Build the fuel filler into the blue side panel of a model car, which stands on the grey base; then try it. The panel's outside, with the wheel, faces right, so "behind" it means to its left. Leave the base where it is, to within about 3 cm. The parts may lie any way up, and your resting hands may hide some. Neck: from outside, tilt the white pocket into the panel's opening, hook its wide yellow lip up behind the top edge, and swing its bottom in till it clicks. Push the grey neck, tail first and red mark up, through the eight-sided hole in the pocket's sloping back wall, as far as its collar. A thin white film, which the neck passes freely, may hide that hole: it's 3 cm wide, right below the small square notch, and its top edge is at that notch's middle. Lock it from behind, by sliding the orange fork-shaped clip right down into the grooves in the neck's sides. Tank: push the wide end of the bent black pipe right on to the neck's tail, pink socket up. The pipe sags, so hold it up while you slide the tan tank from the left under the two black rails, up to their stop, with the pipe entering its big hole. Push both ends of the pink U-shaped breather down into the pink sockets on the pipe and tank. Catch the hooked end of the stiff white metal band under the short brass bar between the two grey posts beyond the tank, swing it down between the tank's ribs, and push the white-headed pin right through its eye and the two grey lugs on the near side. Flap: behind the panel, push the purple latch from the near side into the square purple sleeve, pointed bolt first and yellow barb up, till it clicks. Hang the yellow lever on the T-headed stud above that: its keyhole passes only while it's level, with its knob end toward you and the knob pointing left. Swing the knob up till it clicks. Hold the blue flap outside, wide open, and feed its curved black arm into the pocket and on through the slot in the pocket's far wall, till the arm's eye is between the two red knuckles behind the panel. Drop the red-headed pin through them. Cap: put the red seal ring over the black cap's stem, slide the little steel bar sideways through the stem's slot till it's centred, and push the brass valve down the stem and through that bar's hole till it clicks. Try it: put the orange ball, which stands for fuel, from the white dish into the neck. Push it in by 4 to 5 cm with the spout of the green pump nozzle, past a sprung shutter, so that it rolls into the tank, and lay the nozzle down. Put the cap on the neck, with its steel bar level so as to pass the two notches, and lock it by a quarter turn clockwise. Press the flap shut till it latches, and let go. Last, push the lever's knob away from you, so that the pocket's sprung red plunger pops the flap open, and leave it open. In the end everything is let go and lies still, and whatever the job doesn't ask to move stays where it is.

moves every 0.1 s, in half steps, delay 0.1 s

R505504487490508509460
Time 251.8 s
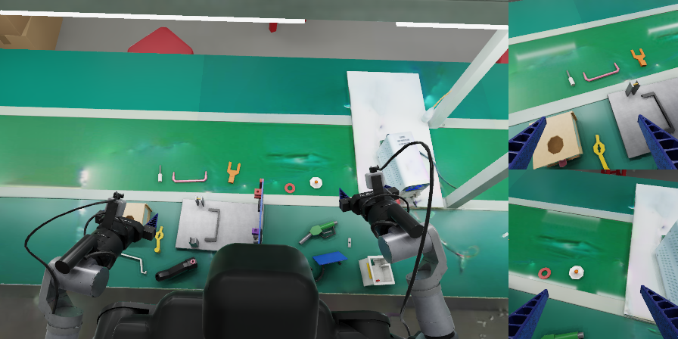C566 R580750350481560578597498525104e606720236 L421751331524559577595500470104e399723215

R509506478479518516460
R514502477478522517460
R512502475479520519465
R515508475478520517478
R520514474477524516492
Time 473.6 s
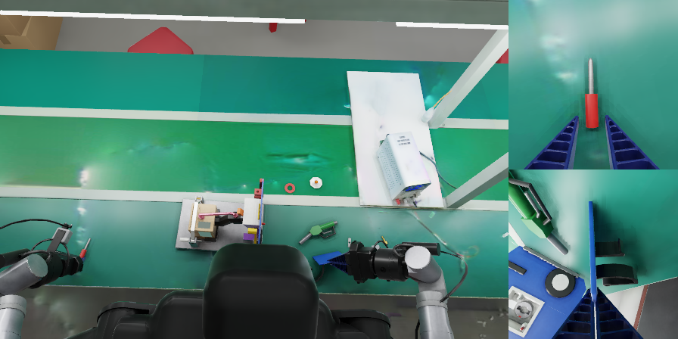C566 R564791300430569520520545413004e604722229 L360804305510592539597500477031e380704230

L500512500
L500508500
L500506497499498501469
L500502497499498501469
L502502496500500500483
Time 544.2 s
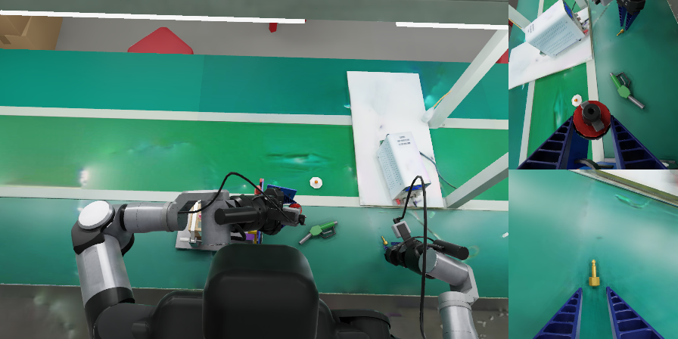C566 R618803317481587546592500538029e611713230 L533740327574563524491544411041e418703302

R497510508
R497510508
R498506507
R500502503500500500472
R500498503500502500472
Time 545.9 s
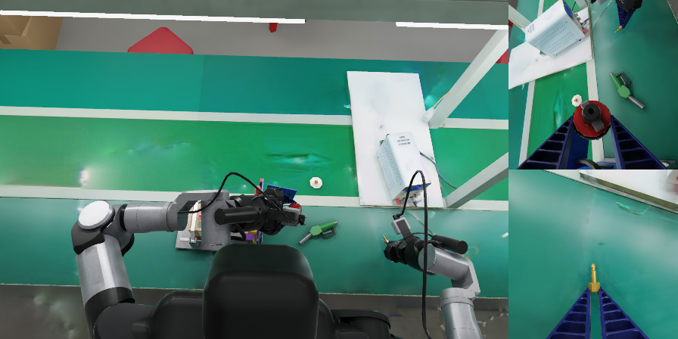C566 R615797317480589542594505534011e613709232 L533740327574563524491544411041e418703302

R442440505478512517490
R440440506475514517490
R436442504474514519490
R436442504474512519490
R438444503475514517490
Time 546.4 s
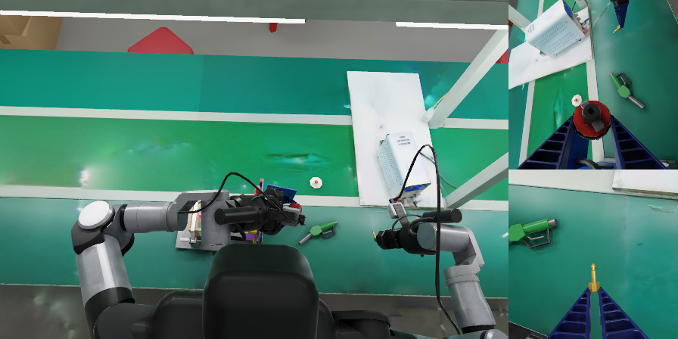C566 R597780317468592521594530514011e617702242 L533740327574563524491544411041e418703302

R439444504475514517490
R438444503475514520490
R442442505475516520490
R442444502474514519490
R440444503474514519490
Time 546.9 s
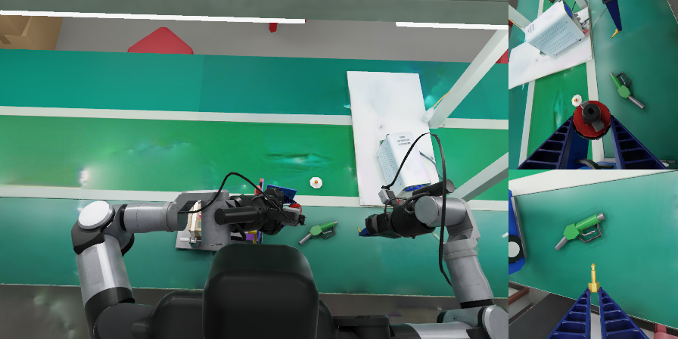C566 R582766317454589505589546494011e617700253 L533740327574563524491544411041e418703302

R438444503474516519490
R438444503474516519490
R438444503472514520490
R438444503474516522490
R438444503475516520490e497478530
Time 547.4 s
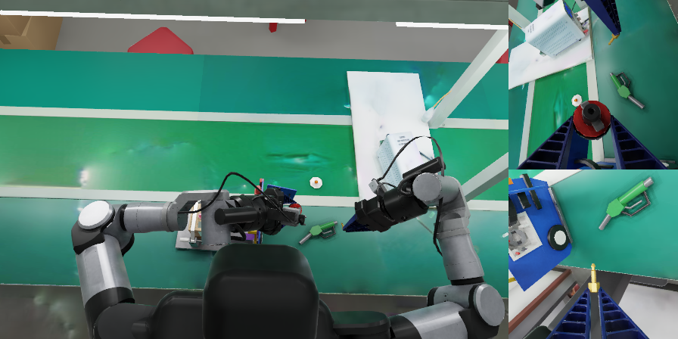C566 R566751317439578492576556468011e614699263 L533740327574563524491544411041e418703302

R438444503474514519490e499474528
R443446503472516517490
R439446502472516520490
R439446502474516519490
R439444502474516519490e497492514
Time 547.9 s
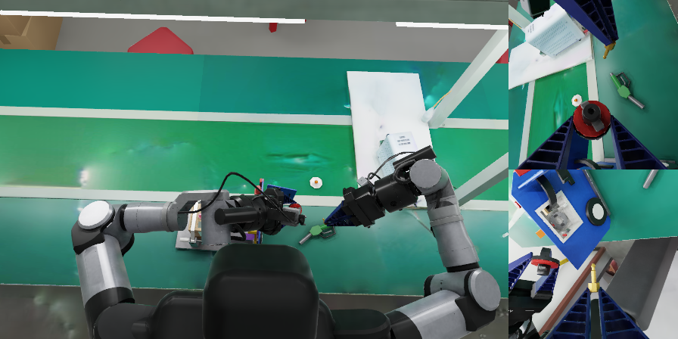C566 R549736317424563483559556442011e612697269 L533740327574563524491544411041e418703302

R436442501475514520490e498490510
R439446502474514519490
R456474505482510513490
R477500507494504505490
R487506509497502503490
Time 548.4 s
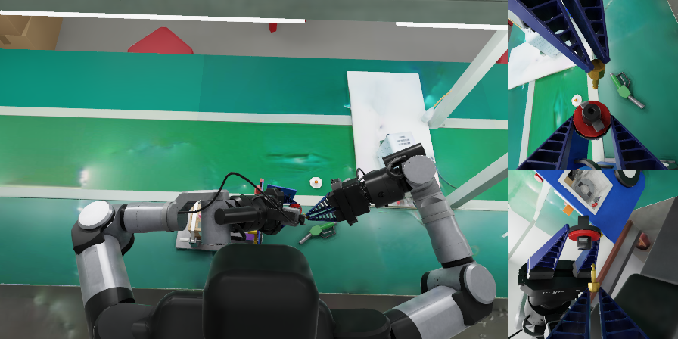C566 R537727318415549482545552427011e611698272 L533740327574563524491544411041e418703302

R490504509497502503490
R491506508497502503490
R491506508497502503490
R490506509497504503490e498496504
R491504508e501494504
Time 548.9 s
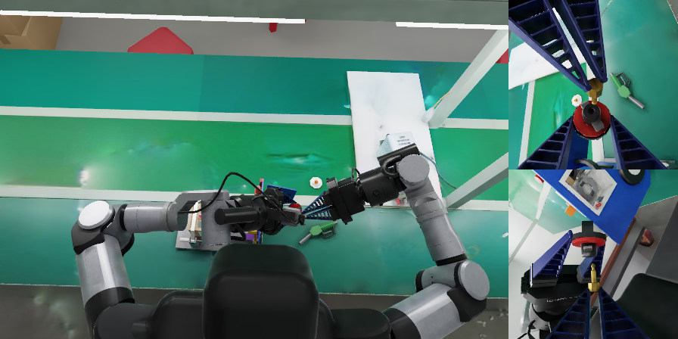C566 R534728320413546482543551425012e610699273 L533740327574563524491544411041e418703302

R497502503
hold
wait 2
R498502504498498504490
R497502506498496507490
R498506507
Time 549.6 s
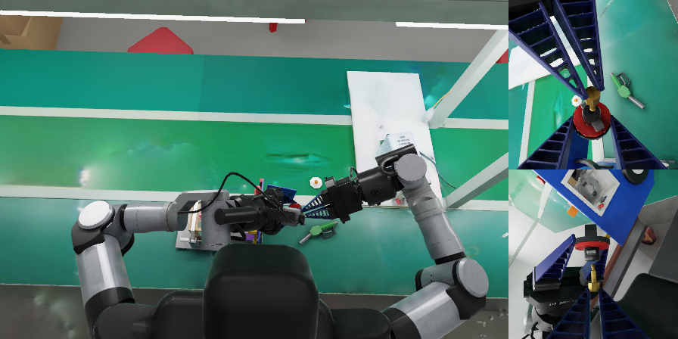C566 R533729320412544480542551425012e609700274 L533740327574563524491544411041e418703302

R500506506
R498508504
R497510506
R497510506
R497512506e497494508 L501496499
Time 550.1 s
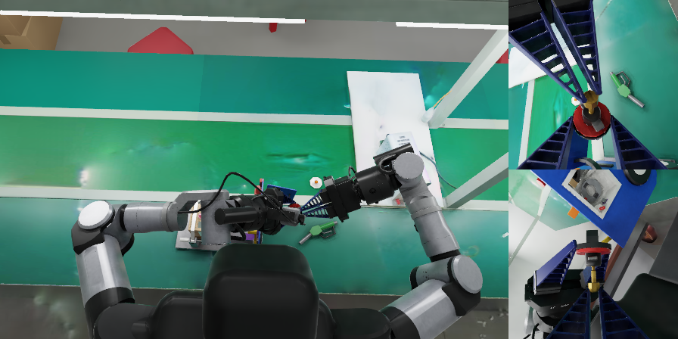C566 R533731321412544480542551425011e607701276 L533741327573564524491544410041e418703302

R497510506e498492507 L501496499
R497510506
R498510507
R498508504
R498506504
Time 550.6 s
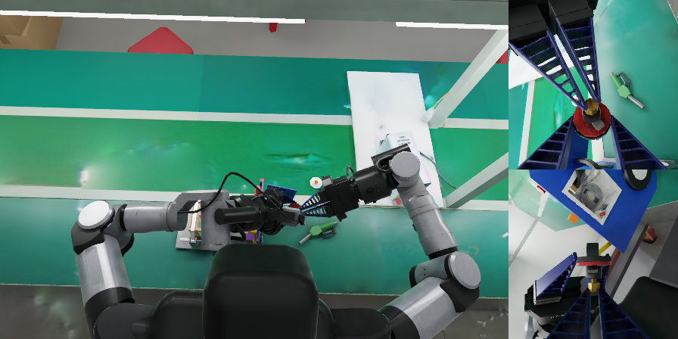C566 R533733323412543480542551425011e607701277 L533740327574563524491544411041e418703302

R498506504
R498508504
R498506504
R498508504
R498510504
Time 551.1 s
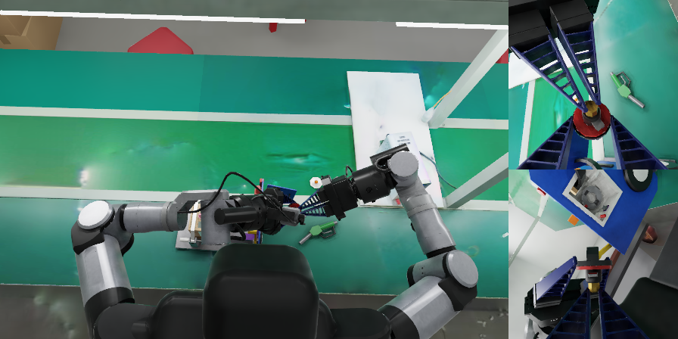C566 R532734323412543480542551425011e606701278 L533740327573564524491544411041e418703302

R498510504
R500508503e501492504 L503498497
R500506503e503492503 L504498496
R500506503 L506496497
R501506501 L506496497
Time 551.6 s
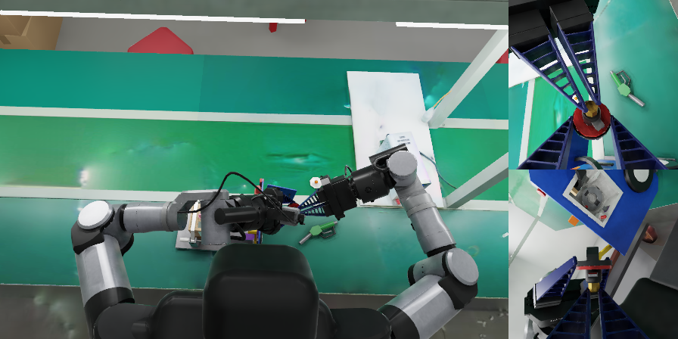C566 R532734323412543480542551425011e606700278 L532741327573564524491544411041e418703302

R501506501 L504496496
R500506503 L504496496
R500506503 L504496496
R500506503500500497514 L503496497
R500506503500500497510 L503496497
R501504501500500500506
L494508505
L496508504
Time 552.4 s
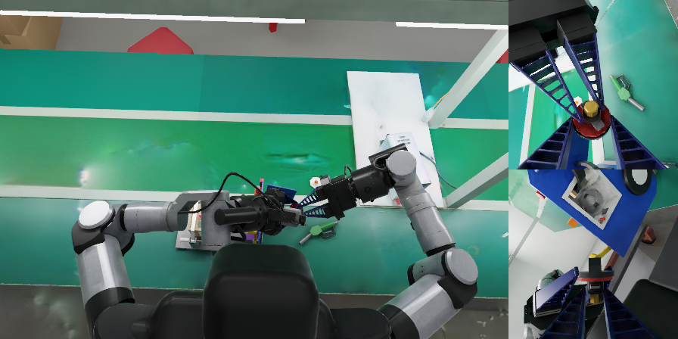C566 R532735324412544480543551425021e606700278 L534740326574563524491544411041e418703303

L496506504
R521488505 L497502503
R541476509
R539488521494514497522
R527508527489524494522
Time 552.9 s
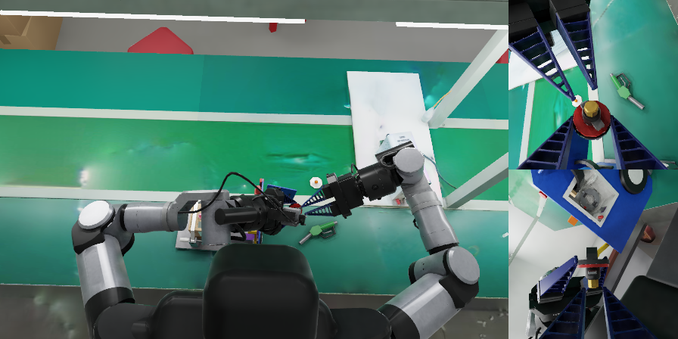C566 R538732326412544482540549423031e607699278 L533740327574563524491544411041e418703303

R520526525488528492512
R516530526486532491500
R515534525483532491500
R513534523485532492500
R513534523485532489500
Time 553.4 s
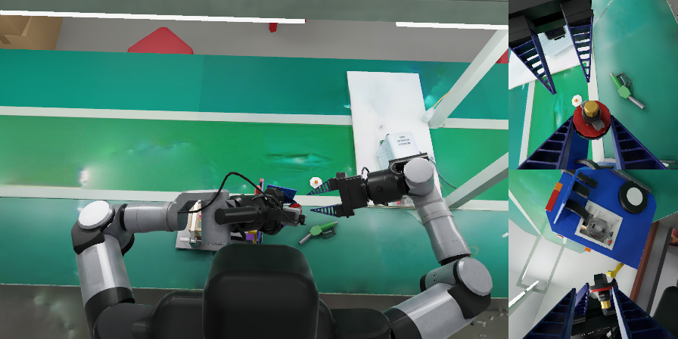C566 R542740333413550502518535408042e611697271 L533740327574563524491544411041e418703303

R513534523485530489500
R513536523485530489500
R513538523485532489500
R513536523485532489500
R513536520483530491500
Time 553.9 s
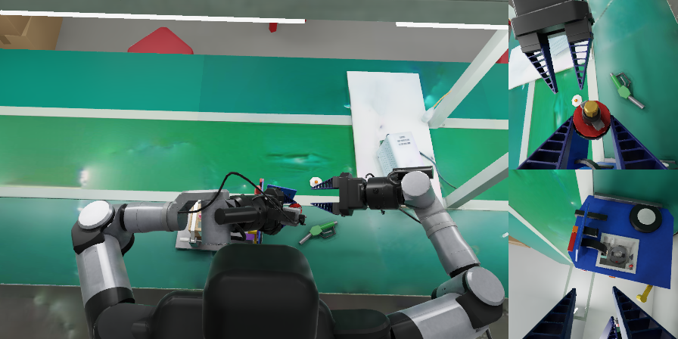C566 R546749341422559520491520403042e615695266 L533740327574563524491544411041e418703303

R515536522483530491500
R513536523485532489500
R512534522485530489500
R510534523485530489500
R512534525485530489500
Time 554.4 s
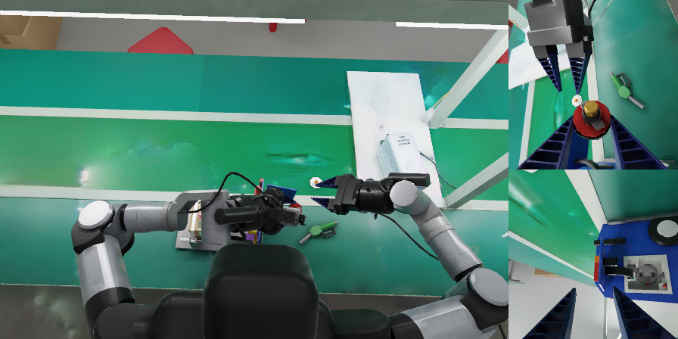C566 R551760349437571533460506409043e616691266 L533740327574563524491544411041e418703303

R510532523485530489500
R512532525485530489500
R512532525488530490500
R512532525488530490500
R510532523485528489500
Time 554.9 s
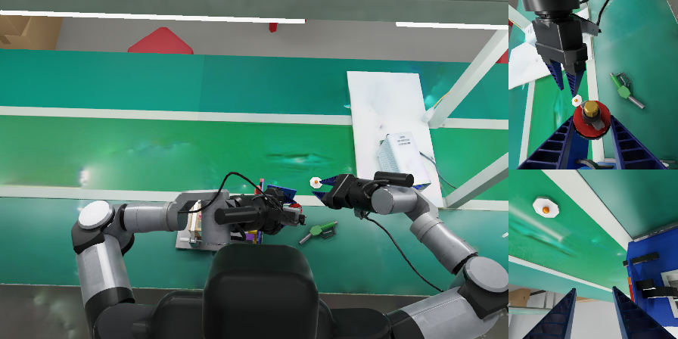C566 R554768355454580538436500423043e614688271 L533740327574563524491544411041e418703303

R509532524485530489500
R513532526485530489500
R512534525485530489500
R514534528485532489500
R513532526485530489500
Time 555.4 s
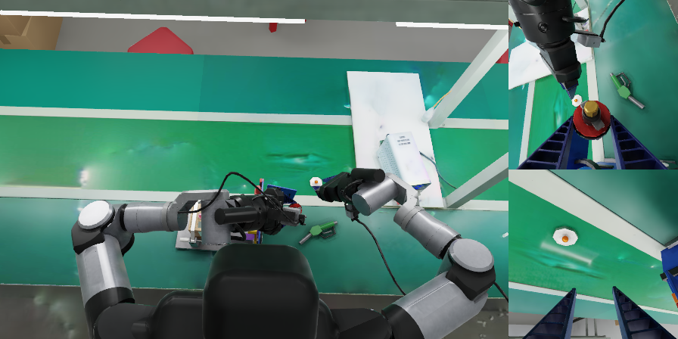C566 R558777361473589537416496446043e609689279 L533740327574563524491544411041e418703303

R517532528485530489500
R516530526486528491500e466528531
R513524523489524491500e468526527
R509518519492520494500
R507508513497512497500
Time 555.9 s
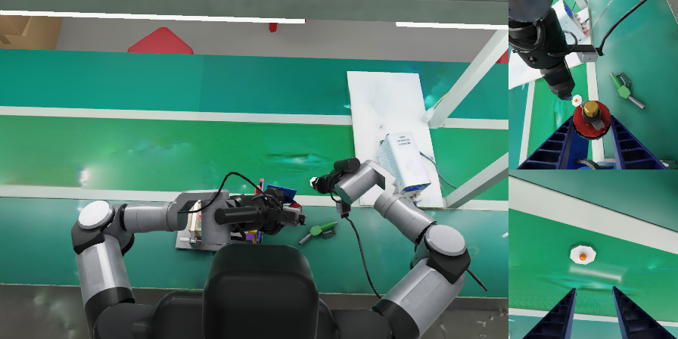C566 R561785367488595530405498468043e601694287 L533740327574563524491544411041e418703303

R507506510497510497500
R507510507494510497500
R505510509496508496500
R508510509496510496500
R505508509494510497500
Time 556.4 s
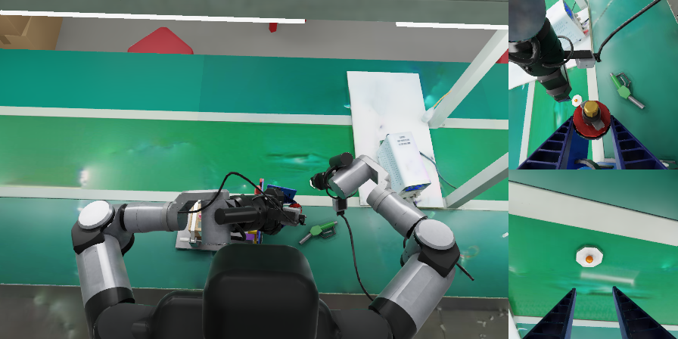C566 R562787369493596527403499478043e596696291 L533740327574563524491544411041e418703303

R505508509494508497500
R505508509497508497500
R504504504
hold
hold
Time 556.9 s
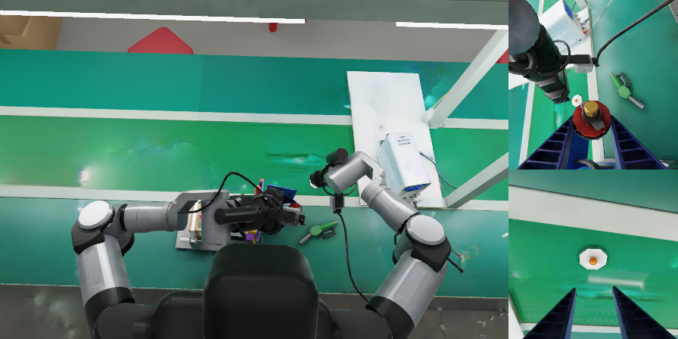C566 R562789370495597526402500482043e593697293 L533740327574563524491544411041e418703303

hold
R501522507499500499478
R500544511499500499478
R497532506500500500489
R503530503
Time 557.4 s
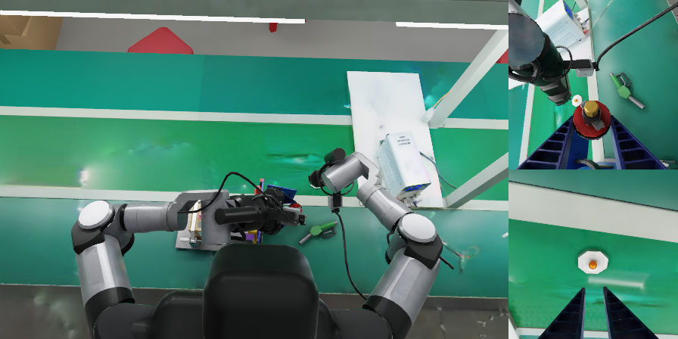C566 R562794372496597525402501482022e590700294 L533740327574563524491544411041e418703303

R500534508
R498536504
R501528504
R501522501
R501518501
